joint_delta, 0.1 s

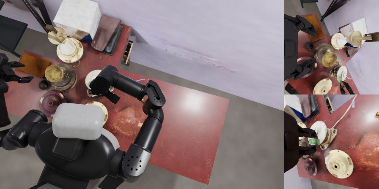R joints -71 -6 78 -96 71 -76 46, 311 147 161, 10 34 -93, -96 26 0, 26. L joints 28 35 58 -121 -16 48 -95, 269 546 229, 48 -28 -83, -50 -87 1, 92. Camera 135 -220 1307, 20 7 -98, 33 -95 0

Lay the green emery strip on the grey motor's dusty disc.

R457499553497494552466474
